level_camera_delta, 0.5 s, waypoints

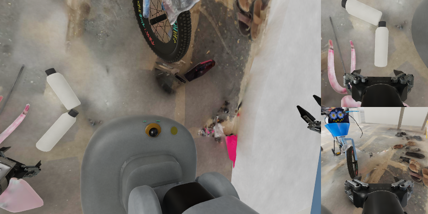R 650 277 -33, -28 59 76, 94 3 33, 104. L -275 666 -237, 1 100 1, 77 0 -64, 104. Camera 836, 37 92 -11, 93 -37 0

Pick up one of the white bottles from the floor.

L533612507497502502500
